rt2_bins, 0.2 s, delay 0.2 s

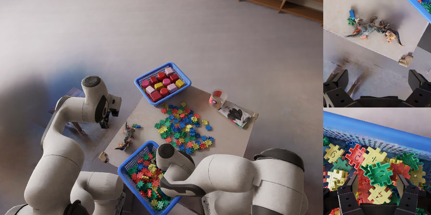R 133 2 107, -1 -1 -100, -49 -87 1, 56. L 333 306 309, 2 2 -100, -100 4 -2, 85. Camera -119 24 1217, 51 1 -86, 4 -100 1

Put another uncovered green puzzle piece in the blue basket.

0 160 115 143 130 129 126 88 128 128 128 128 128 128 0
